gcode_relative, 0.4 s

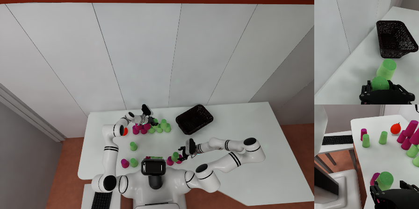R 216 -171 186, 11 58 -81, 98 -19 -1, 61. L 499 -10 170, 30 -52 -80, -87 -50 0, 45. Camera -153 -14 1431, 54 -2 -84, -6 -100 -2

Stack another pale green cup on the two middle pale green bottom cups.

T1 G91 G1 X3.2 Y18.4 Z-24.7 A0.1 B-0.1 C0.1 S59.4
T2 G91 G1 X-0.5 Y0.2 Z-5.8 A0.0 B0.0 C0.0 S36.8
